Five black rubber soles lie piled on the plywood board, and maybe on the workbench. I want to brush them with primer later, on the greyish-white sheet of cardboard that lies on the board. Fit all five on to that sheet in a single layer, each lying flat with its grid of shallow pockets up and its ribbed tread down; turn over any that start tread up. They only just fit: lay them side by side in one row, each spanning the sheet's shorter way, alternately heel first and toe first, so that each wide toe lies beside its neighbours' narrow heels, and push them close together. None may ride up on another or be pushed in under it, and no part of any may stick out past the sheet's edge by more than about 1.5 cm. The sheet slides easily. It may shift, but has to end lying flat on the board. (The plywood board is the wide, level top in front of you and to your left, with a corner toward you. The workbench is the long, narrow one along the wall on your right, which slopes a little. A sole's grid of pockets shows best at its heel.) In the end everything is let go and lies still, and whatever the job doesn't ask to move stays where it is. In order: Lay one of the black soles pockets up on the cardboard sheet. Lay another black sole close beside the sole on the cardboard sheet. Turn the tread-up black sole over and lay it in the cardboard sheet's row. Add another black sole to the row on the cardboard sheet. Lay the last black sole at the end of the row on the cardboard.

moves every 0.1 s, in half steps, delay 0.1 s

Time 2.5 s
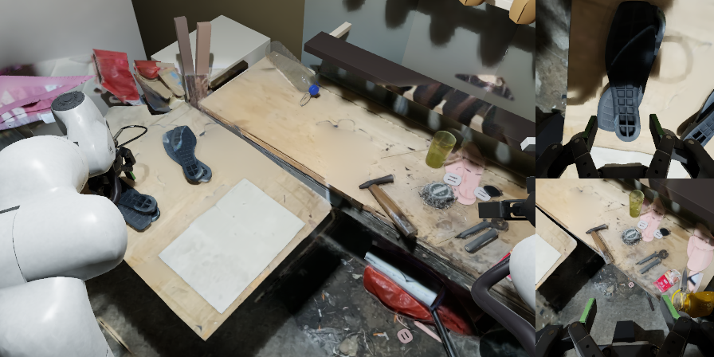C557 R610676347500588547600500499086e596632198 L403751406505600499543499590071e427626307

L502500506
L502504504
L502504502
hold
hold
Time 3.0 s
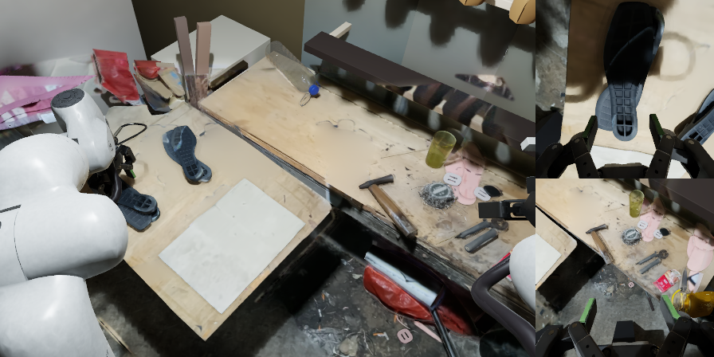C557 R610676347500588547600500499086e596632198 L403751407505600499542499591071e427626307

hold
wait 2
L500512498
L502526498502500498500
L502552498
L502574500
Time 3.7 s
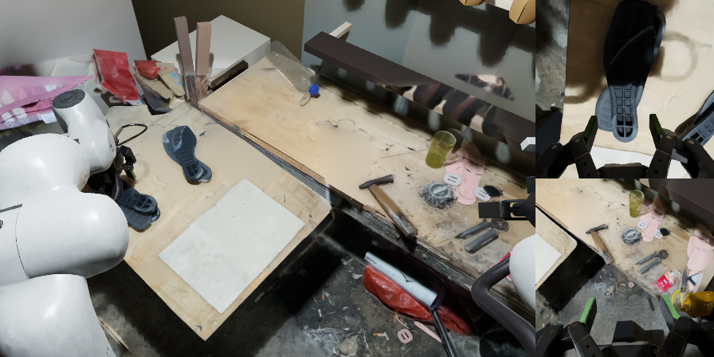C557 R610676347500588547600500499086e596632198 L403753406506600498541500591071e427628309

L500574502
L500568502506502500500
L500548504506502500500
L500534504506502502500
L500518504506502502500
